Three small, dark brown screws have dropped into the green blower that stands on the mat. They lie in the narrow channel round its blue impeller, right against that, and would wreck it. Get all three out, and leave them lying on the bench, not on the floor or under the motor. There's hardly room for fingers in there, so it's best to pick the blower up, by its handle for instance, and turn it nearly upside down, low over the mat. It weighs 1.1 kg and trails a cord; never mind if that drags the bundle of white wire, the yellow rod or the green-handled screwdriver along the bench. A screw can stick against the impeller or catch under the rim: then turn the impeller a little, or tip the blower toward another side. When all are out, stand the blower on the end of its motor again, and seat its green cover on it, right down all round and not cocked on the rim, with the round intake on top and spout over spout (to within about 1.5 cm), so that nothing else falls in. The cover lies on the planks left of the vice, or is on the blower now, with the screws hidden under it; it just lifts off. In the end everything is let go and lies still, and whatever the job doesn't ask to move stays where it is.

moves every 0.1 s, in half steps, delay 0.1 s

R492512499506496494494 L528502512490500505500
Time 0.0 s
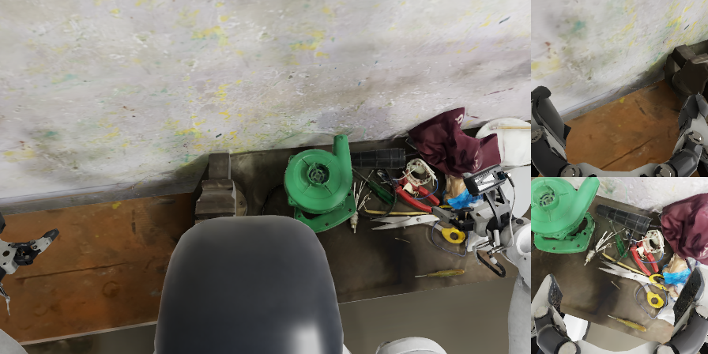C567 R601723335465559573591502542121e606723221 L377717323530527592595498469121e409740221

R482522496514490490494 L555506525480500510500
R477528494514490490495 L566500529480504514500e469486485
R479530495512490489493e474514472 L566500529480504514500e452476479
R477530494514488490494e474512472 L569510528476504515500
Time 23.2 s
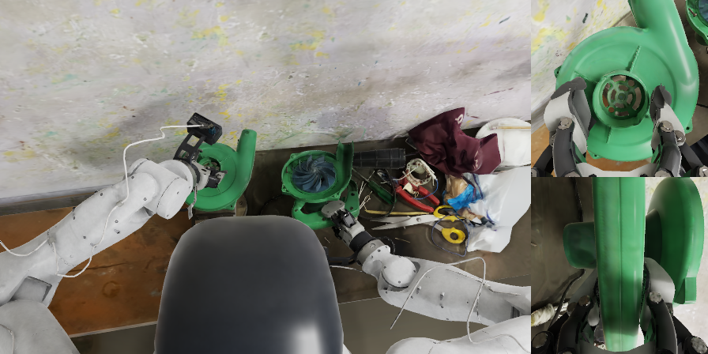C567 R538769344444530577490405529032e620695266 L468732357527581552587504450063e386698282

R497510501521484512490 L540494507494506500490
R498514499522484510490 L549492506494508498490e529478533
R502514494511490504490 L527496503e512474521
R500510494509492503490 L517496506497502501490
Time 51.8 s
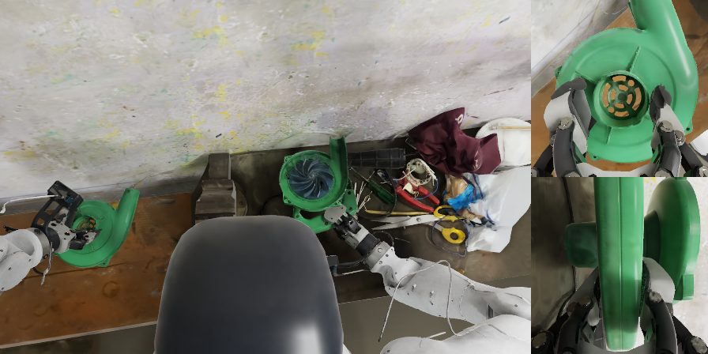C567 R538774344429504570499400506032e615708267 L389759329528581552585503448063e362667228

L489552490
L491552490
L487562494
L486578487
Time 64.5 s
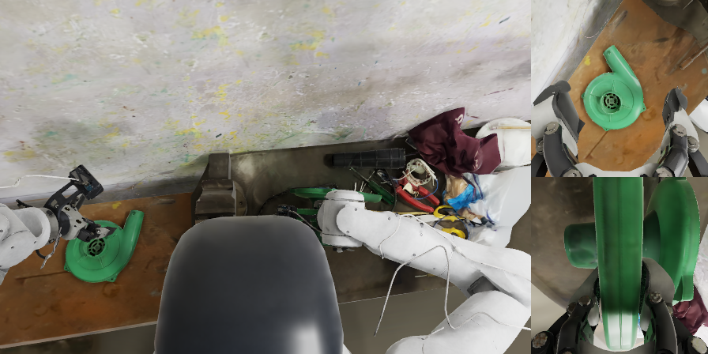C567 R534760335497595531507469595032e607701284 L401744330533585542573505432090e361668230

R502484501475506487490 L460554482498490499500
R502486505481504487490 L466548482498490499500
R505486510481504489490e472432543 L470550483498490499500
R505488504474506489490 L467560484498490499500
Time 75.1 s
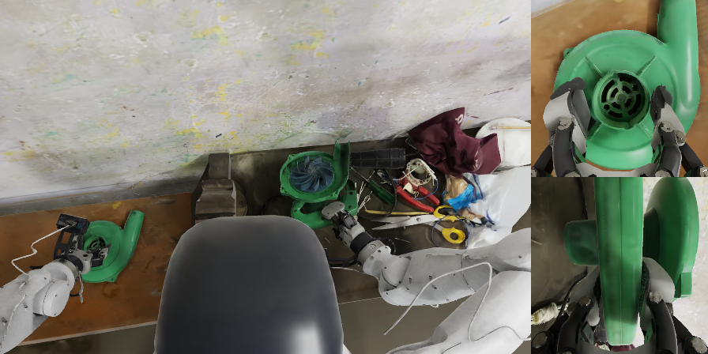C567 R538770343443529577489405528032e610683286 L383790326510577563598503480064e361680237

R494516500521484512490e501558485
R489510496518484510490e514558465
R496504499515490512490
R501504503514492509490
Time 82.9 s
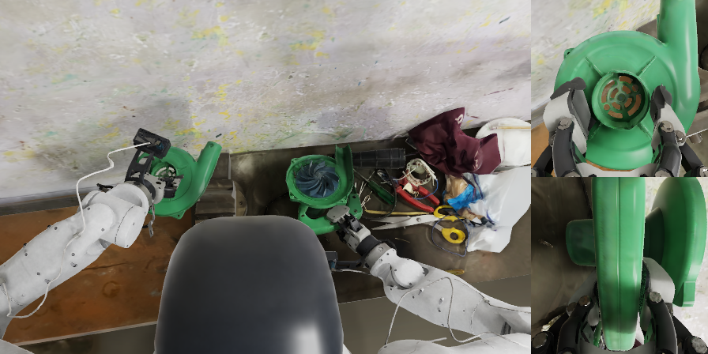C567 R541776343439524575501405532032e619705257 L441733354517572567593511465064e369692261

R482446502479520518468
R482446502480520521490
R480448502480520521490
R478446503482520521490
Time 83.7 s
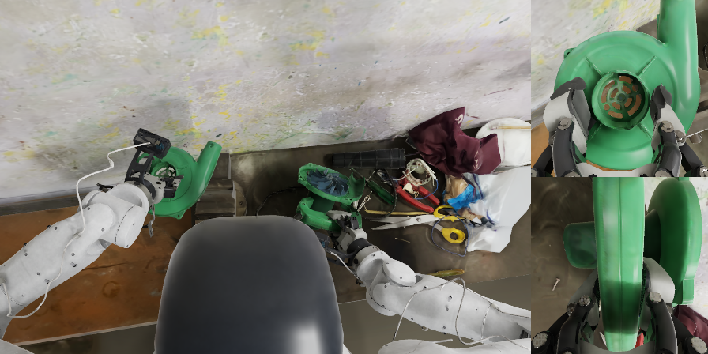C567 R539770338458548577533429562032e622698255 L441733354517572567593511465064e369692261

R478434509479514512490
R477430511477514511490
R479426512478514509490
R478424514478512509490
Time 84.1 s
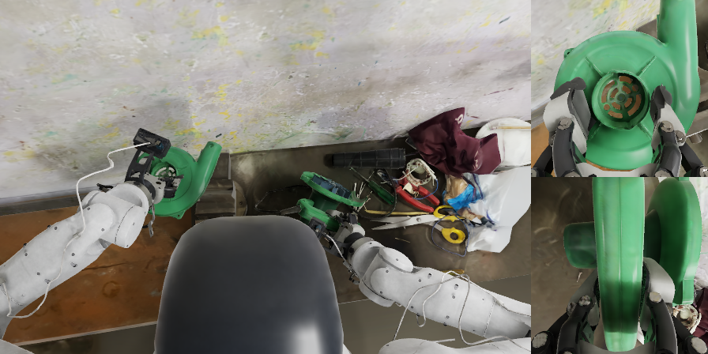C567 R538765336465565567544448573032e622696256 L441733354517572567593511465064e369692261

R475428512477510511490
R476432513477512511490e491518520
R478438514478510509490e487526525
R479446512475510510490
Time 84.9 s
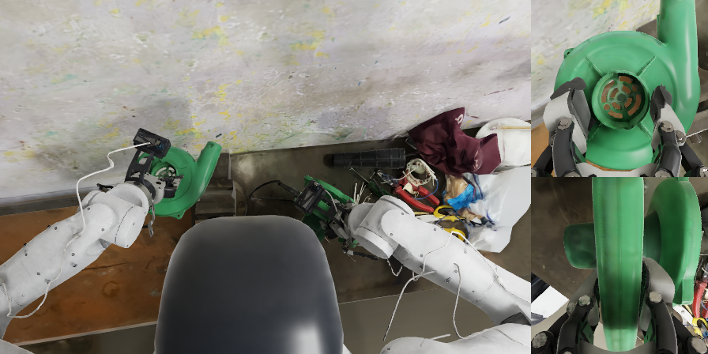C567 R535754332468589533560492580032e618701266 L441733354517572567593511465064e369692261

R493464519474512514490
R495466520473512516490
R497470520474516519490
R499474521478518520490
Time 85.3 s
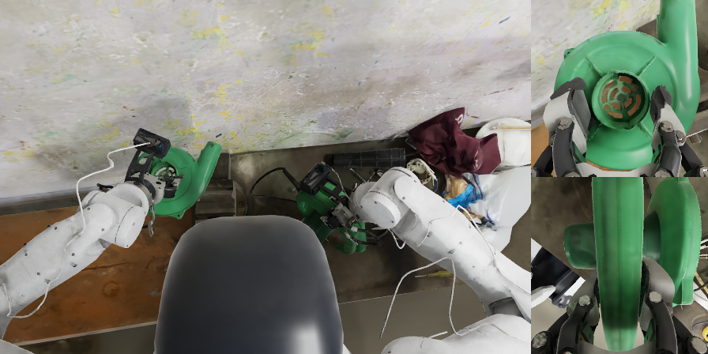C567 R536751333463592514566516574032e615703271 L441733354517572567593511465064e369692261

R502484518479520523490e505484504
R503494516479520524490e507484498
R507502515479520523490
R507504517479518524490
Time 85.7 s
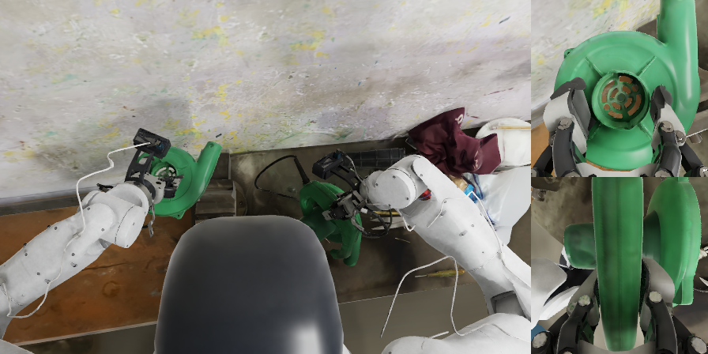C567 R537751334450587503571538559032e615702271 L441733354517572567593511465064e369692261

R504506512478518526490
R504508514480520527490
R502508513481520530490
R502508511481520530490
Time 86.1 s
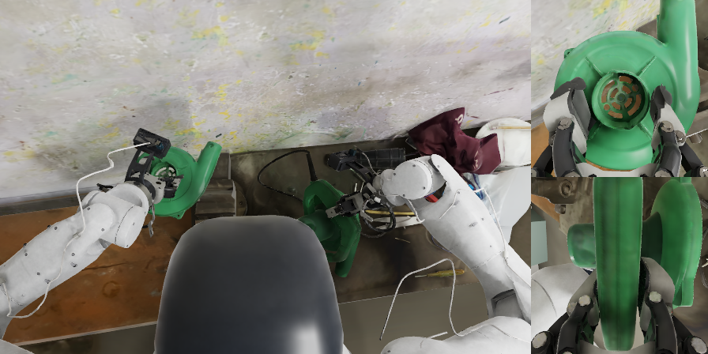C567 R539755335436577496569559542032e616703269 L441733354517572567593511465064e369692261

R504508512483520530490
R502508511485520531490
R500508513488518530490e501504490
R497504509491516526490
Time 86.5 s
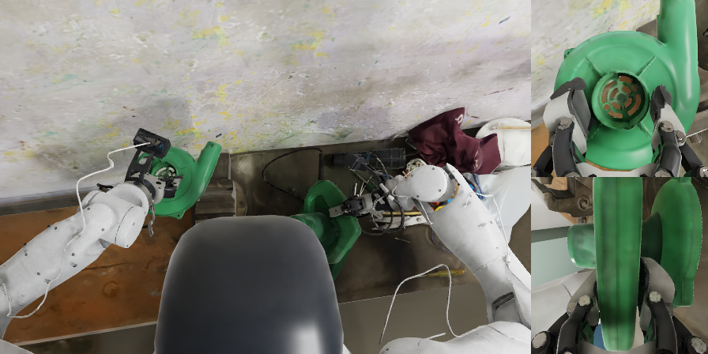C567 R540760335422562497560577525032e616706266 L441733354517572567593511465064e369692261

R497500508492512523490
R495494507497506514490
R491492507500506513490
R487490508499506516490
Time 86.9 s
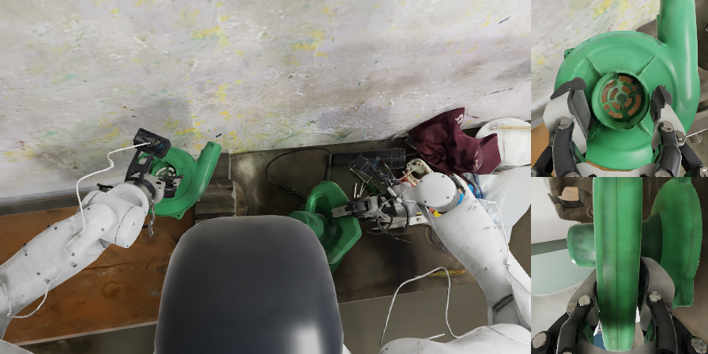C567 R541763336415553500552584516032e616706265 L441733354517572567593511465064e369692261

R489492509498508518490
R490492509498508518490
R490490509499508516490
R490486509501504511490
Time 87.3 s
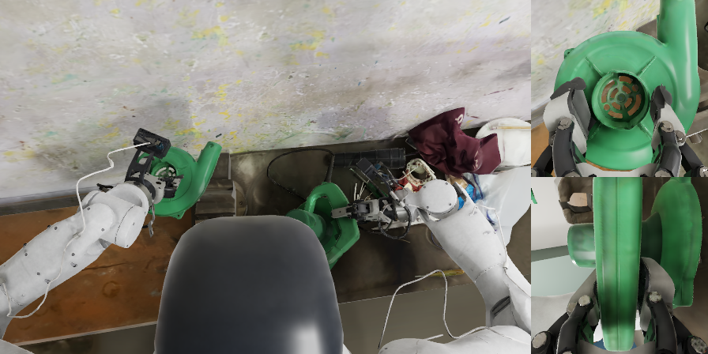C567 R541765335411545503545589510032e616708264 L441733354517572567593511465064e369692261

R489482509502502507490
R488478511504500506490
R488476511504500506490
R488476511504500506490
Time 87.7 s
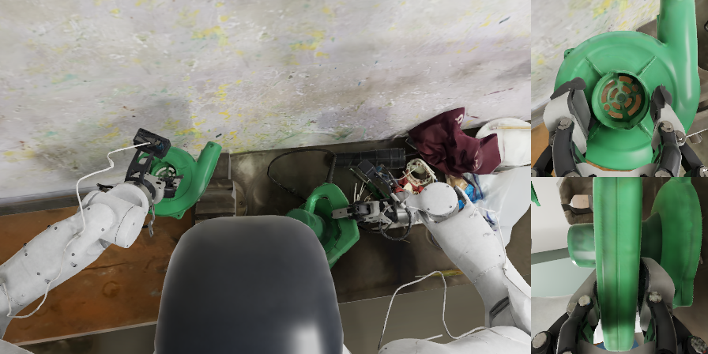C567 R541765335410544503544590509032e615709263 L441733354517572567593511465064e369692261

R488478511504500506490
R489484507
R494488506
R497492503
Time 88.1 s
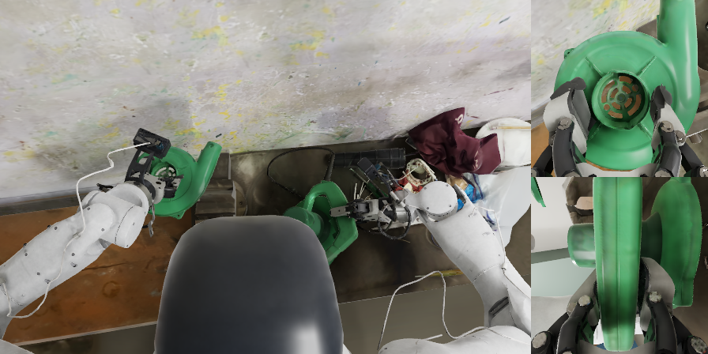C567 R540764336409542504542590510032e615709264 L441733354517572567593511465064e369692261

R499496502
hold
hold
hold
R500488500498488495490
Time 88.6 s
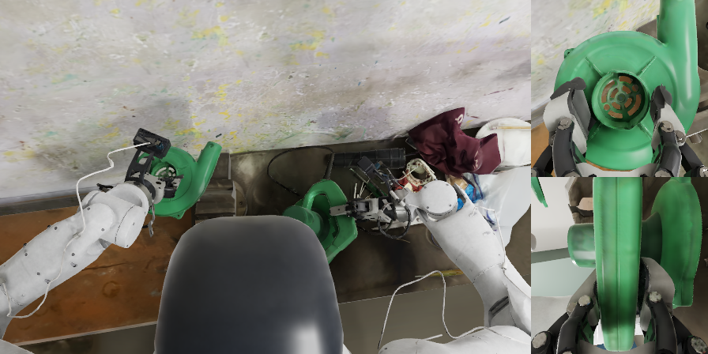C567 R539763337409541504541590511032e615709264 L441733354517572567593511465064e369692261

R501478498497476490490
R499480502499468489490
R499490504500468487490
R497494503505472480490
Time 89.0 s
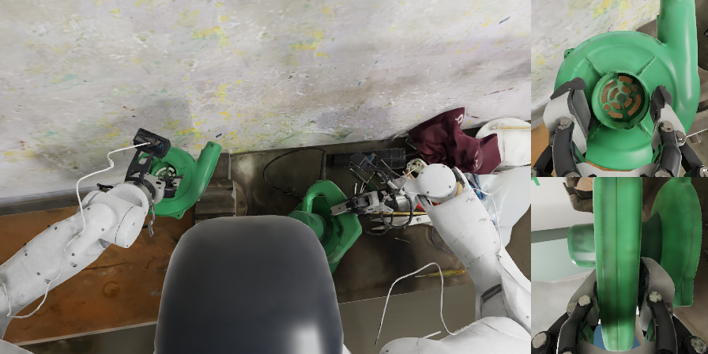C567 R540760336412547487544588517032e612710270 L441733354517572567593511465064e369692261

R497490503509476474490
R498486499514476471490e499466534
R495484496514476471490e502460530
R499484497516478472490
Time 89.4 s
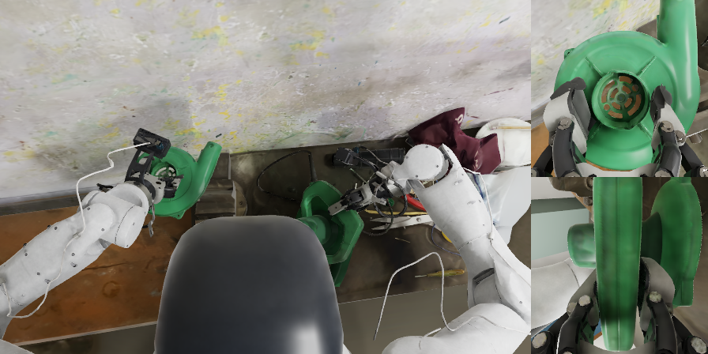C567 R539757336425562476554577532032e609707278 L441733354517572567593511465064e369692261

R501486498518478472490
R495488496520478473490
R491488495520478473490e499464521
R491490495521476476490e501460522
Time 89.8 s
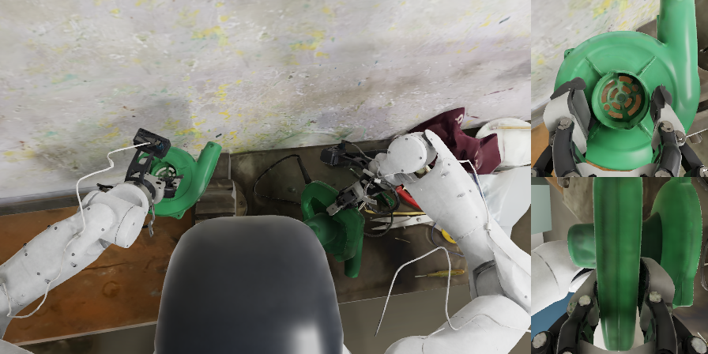C567 R538754335443578475561561551032e609702282 L441733354517572567593511465064e369692261

R497492497524478474490
R498498499526480475490
R495500496525478477490
R495504496524478479490e500468513
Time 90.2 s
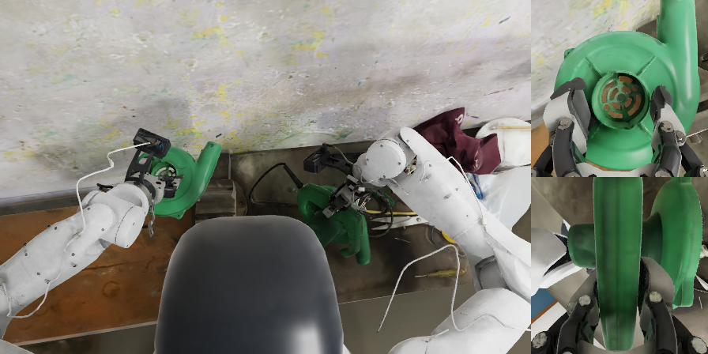C567 R537753335460590482559540570032e609696285 L441733354517572567593511465064e369692261

R495506496524478479490e501464511
R500508500528478480490
R499510502528480480490
R498514499529480483490
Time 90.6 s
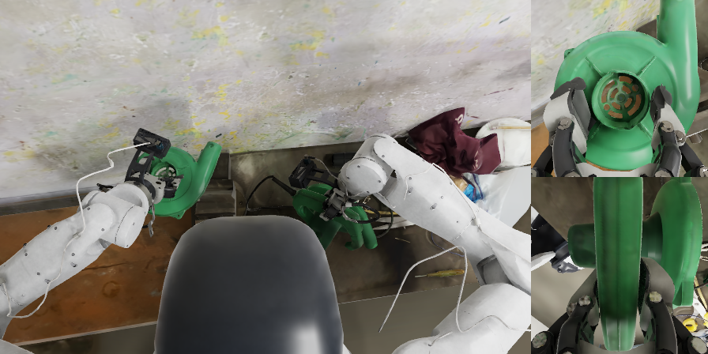C567 R535753334475596494550519584032e609691287 L441733354517572567593511465064e369692261

R500516500529478485490e504480499
R500516500530478487490e508478496
R507516505532480486490
R510518508532480488490
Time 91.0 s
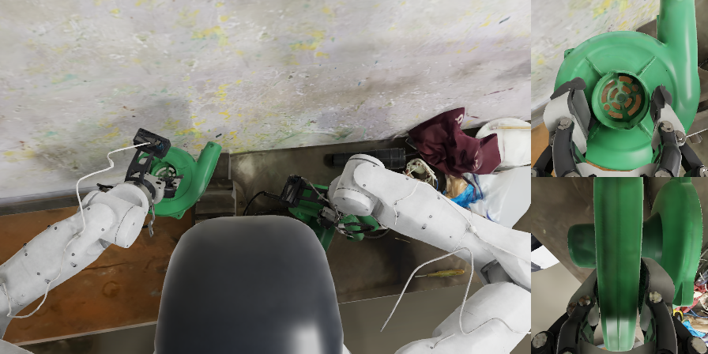C567 R534756334483598511536496593032e609689286 L441733354517572567593511465064e369692261

R508520507532480488490
R511524506531480490490
R511524504530478492490
R513522506532478494490
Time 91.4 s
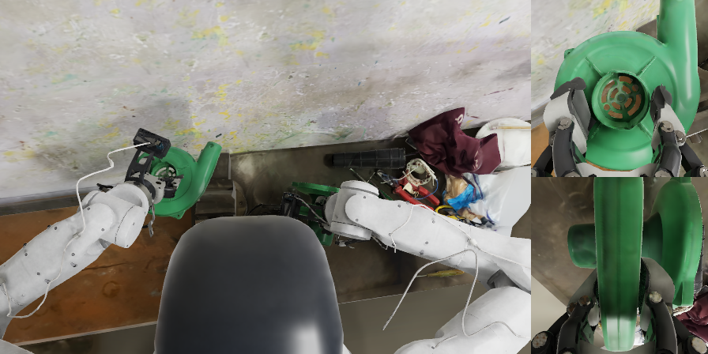C567 R534758336487594530520473594032e612689283 L441733354517572567593511465064e369692261

R514520509534480495490
R514514507533480497490
R514512507533480497490
R514508507532482498490
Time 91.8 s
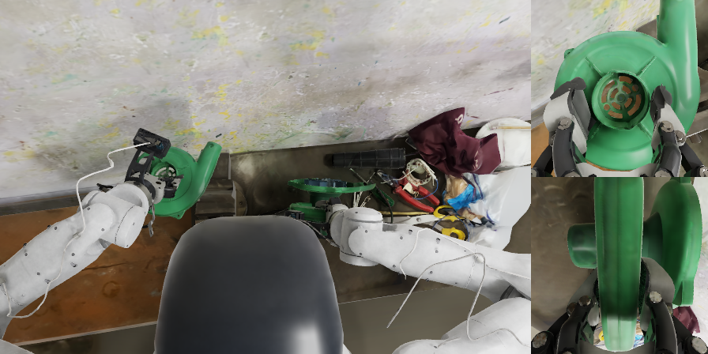C567 R535761338482585549504451587032e616690276 L441733354517572567593511465064e369692261

R514508507532482498490
R514510509534482501490
R514512509535482504490
R514514509534482505490 L528500503496498499490
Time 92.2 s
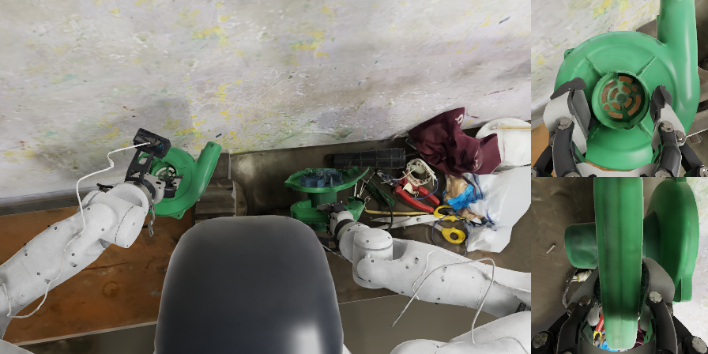C567 R536762339473572564492432573032e620690268 L441733354517572567593511465064e370692262

R516516508534482505490 L557498507495496496490
R516518508533480507490 L576494507496496494490
R516520508533480507490 L573496508495494496490
R514522507533482509490 L573496508493494495490
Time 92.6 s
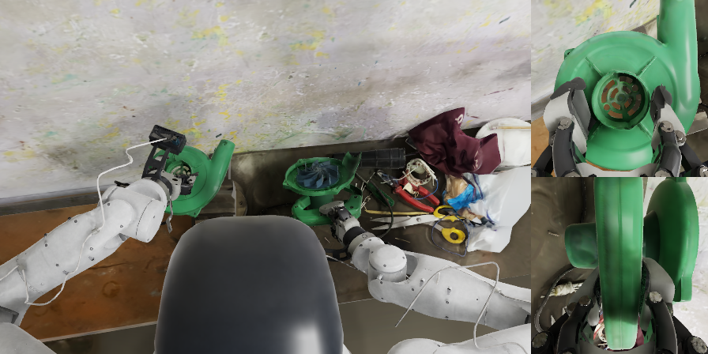C567 R537764341459554573487417554032e622691262 L451732355516574565594508468064e375695270

R513522506533480509490 L573494510493494495490
R507524505532478511490 L572494512495494496490
R503524503533478514490 L573494510495494496490e559510554
R502524501530480512490 L567496508495494496490e556508547
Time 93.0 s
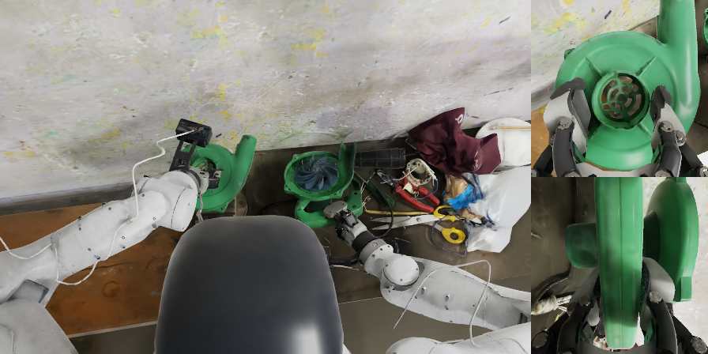C567 R539768343445533576488406532032e621694263 L465732357515577562596504472064e386697282

R501522496524482510490 L557498507495496496490
R499516496519484511490e487534508 L544498507497496497490
R499506497513490506490e492524499 L524498504
R499502497513492506490 L520498503
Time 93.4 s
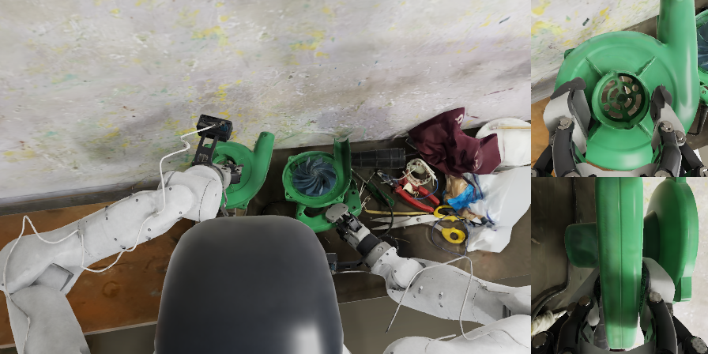C567 R540773343435519573492402519032e618699266 L475731358515578560597501475064e395698290

R496498499514492509490 L520500503498498499490
R494498498514490509490 L523500502
R497498497511492506490 L516498503498498499490e514484515
R499496497511494506490 L514498503e511482512
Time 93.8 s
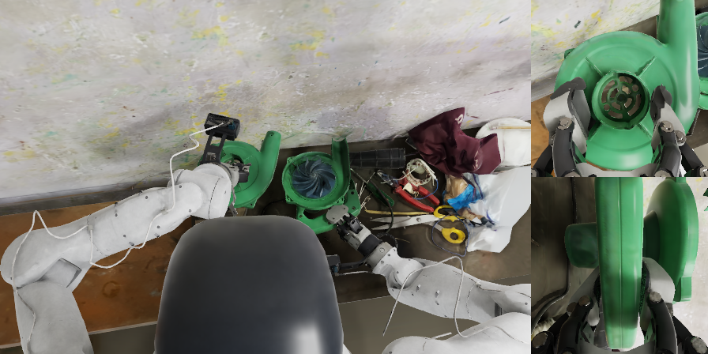C567 R540775343431513571495401513032e617703267 L479731358515579560597500476064e398697292

R497496497509494505490 L511496504500498500490
R495496496509494505490e495520490 L512500502
R495494496509494505490e496520486 L510502501
R497494497509496505490 L510500501498498499490
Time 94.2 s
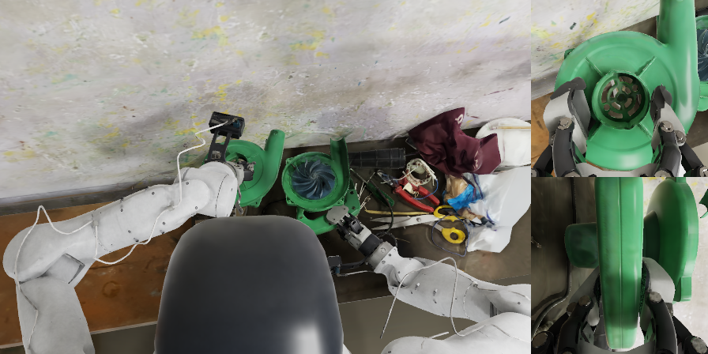C567 R540776344429509570497401510032e615706267 L482731359515579559597499477064e400695294

R498494495507496505490 L506500500
R498492495508496503490 L504498501
R498490495508498503490
R497488497506498502490
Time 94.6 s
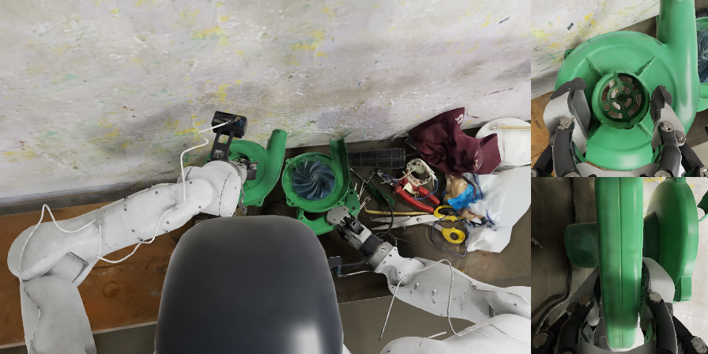C567 R540777343428507569498400508032e615707267 L483731359514579559597499478064e401696294

R495488496
R495488496
R499490497
R500494500
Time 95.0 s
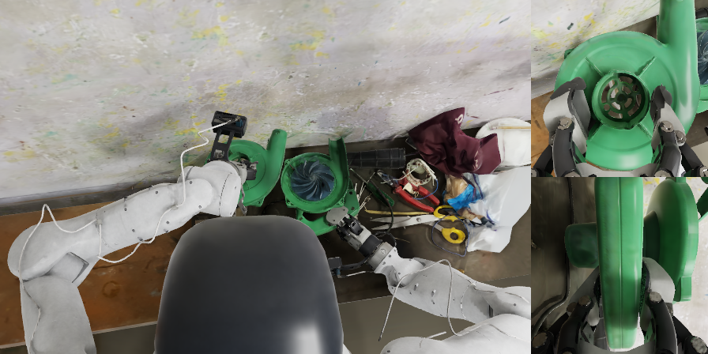C567 R539776343428505569498400506032e615707267 L483731359514579559597499478064e401696294

hold
hold
hold
L508508488500514500490
L515514476503530499490
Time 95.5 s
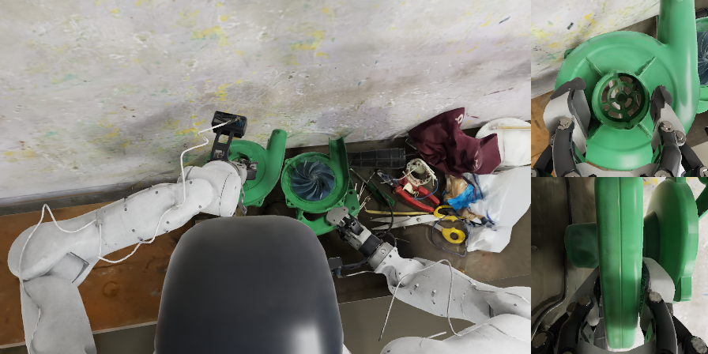C567 R539775343427505569498400506032e615707267 L483731358515579559597499476064e401696294

L515518469503536499490
L512518470500534500490
L514518471500534500490
L514516471503534499490
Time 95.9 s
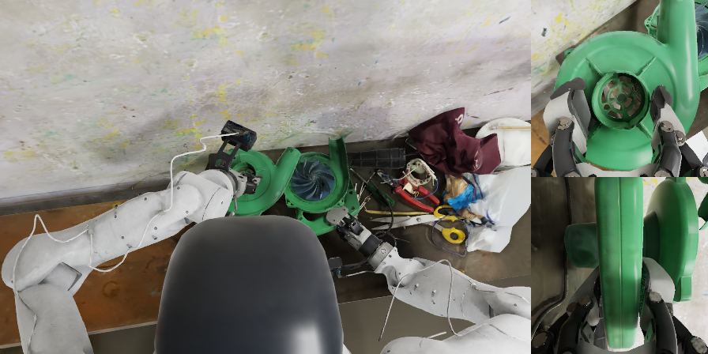C567 R539775343427505569499400506032e615707267 L487734353530579554588499453064e397700290

L507510481503520499490
L506510483501516498490
L510510482501522498490
L508512482500522500490
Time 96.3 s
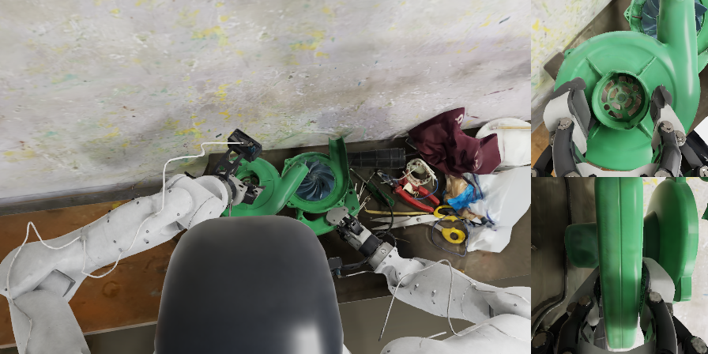C567 R539775343427505569499400506032e615707267 L489736349539578549579499439064e394702287

L503506491500512500490
L503504492502510501490
L503504491502512501490
L505508487500512500490
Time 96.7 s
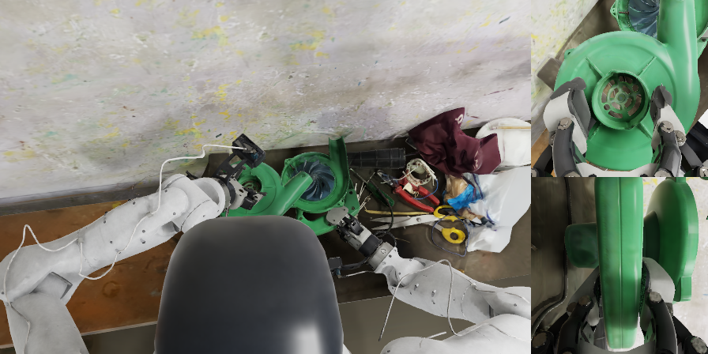C567 R539775343427505569499400506032e615707267 L491737347544577546572500431064e392703285

L505508487500512500490
L506508487500514500490
L503506491500510500490
L499504496
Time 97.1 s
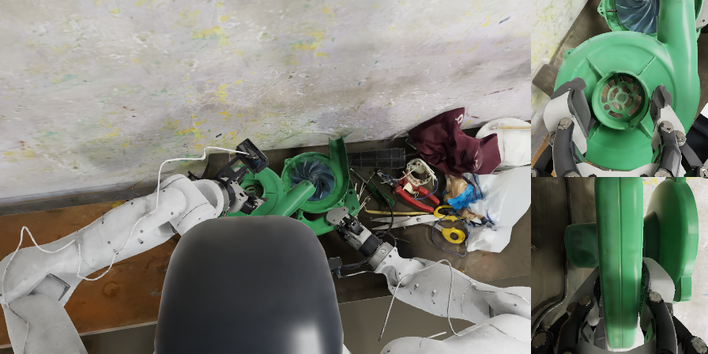C567 R539775343427505569499400506032e615707267 L492738344548577542566500425064e392703285

L499502497
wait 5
L512492508499500515490
L521484518498500531490
L533470526498500537490
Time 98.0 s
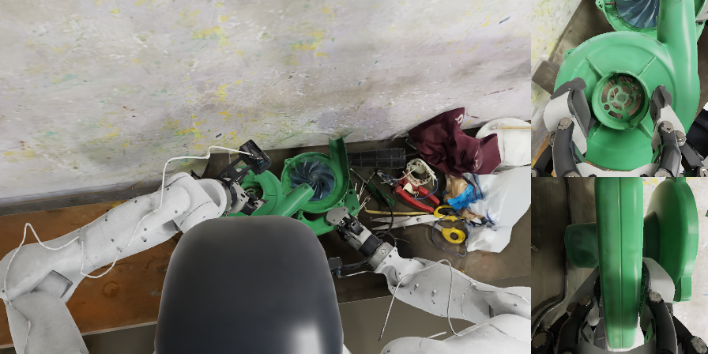C567 R539775343427505569499400506032e615707267 L492739344542581540565504424064e395701288

L531470528497500539490
L528478524499500534490e577418558
L524484521501500528490e565420544
L511500517502498518490
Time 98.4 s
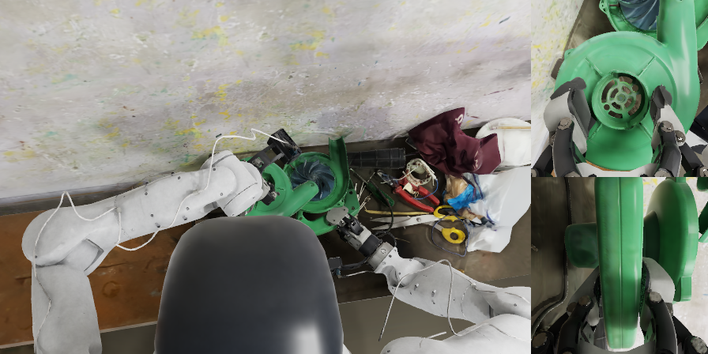C567 R539775343427505569499400506032e615707267 L498735348521590537562517424064e410690300

L508514507
L505522504
L510520501e506474506
L517512506e512462508
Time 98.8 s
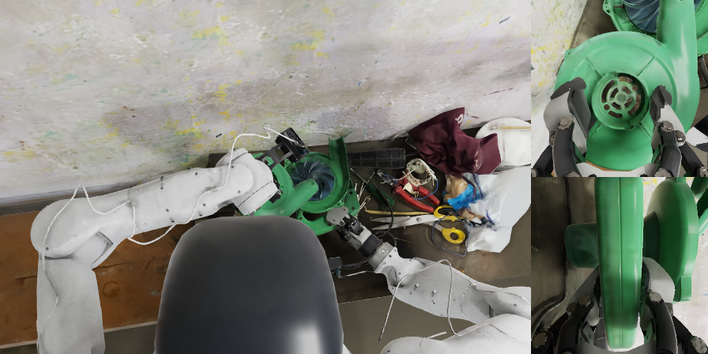C567 R539775343427505569499400506032e615707267 L500738350517591538562520424063e415685302

L515502512
L518500515
L520500515
L519500517e523472508
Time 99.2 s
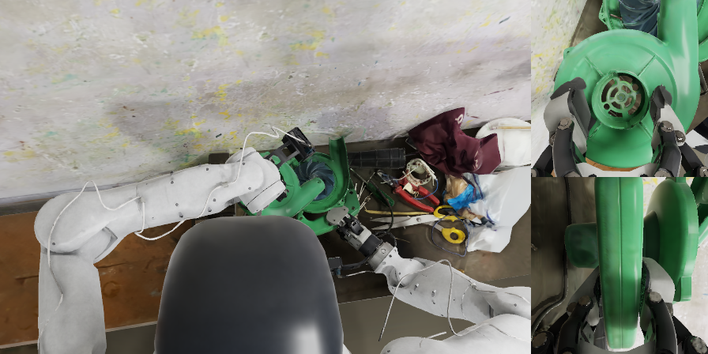C567 R540775343428505569499400506032e615707267 L503739351516591538562521424063e418681304

L519500517e521468507
L507478517
L503460510
L487466495502500488490
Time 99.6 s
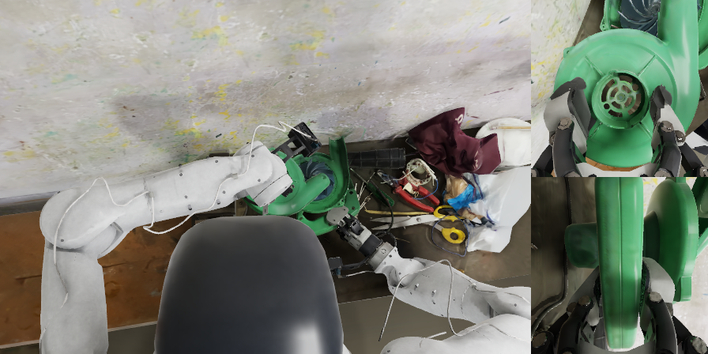C567 R539775343427505569498400506032e615707267 L506737354516591538562521424063e420677304

L472484484503500478490
L454508474503500473490e400524470
L460516469501502473490e405530463
L463518472502500477490
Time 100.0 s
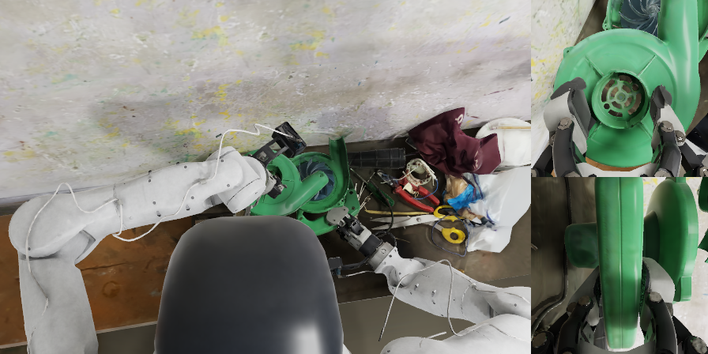C567 R539775343427505569498400506032e615707267 L501734351530586540564513424063e408679301

L479512482500500487490
L484508486499500489490
L485506488503500486490
L481510487500500487490
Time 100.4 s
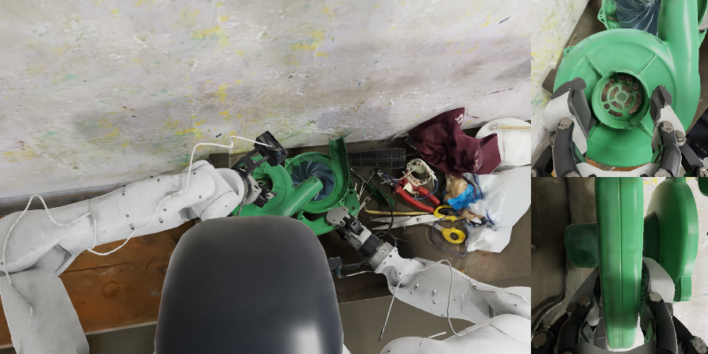C567 R539775343427505569498400506032e615707267 L496737347540582541565506424063e397683295

L485508488501500492490
L490504492501500492490
L490504492501500492490
L489504494500500494490
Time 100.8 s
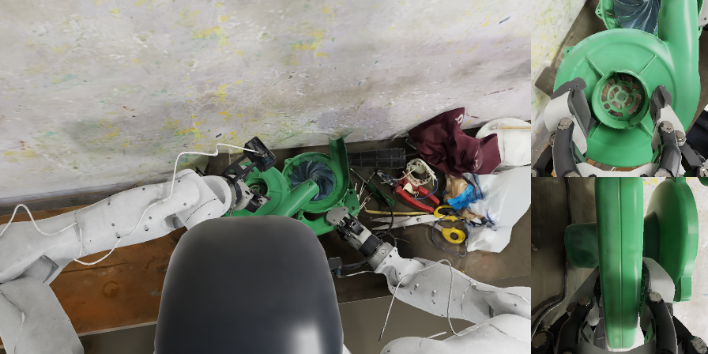C567 R539775343427505569499400506032e615707267 L494738345545579541565503424063e391686291

L489504494500500494490
L491502495500500494490
L495502496
hold
